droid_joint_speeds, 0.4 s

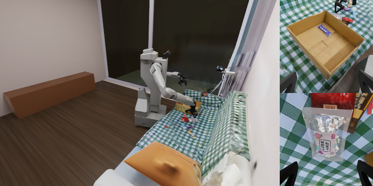R joints -51 -55 82 84 88 48 21, 590 -315 89, 20 6 -98, -29 96 0, 89. L joints -15 49 0 -125 26 38 47, 427 193 323, 34 -75 -57, -88 -46 9, 89. Torso joints -545. Base. Camera 313 -1976 1154, -26 86 -43, 96 29 0

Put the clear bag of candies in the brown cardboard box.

[0.01, 0.17, 0.18, -0.27, 0.10, -0.21, -0.17, 0.00, 0.00, 0.00, 0.00, 0.00, 0.00, 0.00, 0.00, 0.01, 0.000, 0.000, 0.000, 0.000]
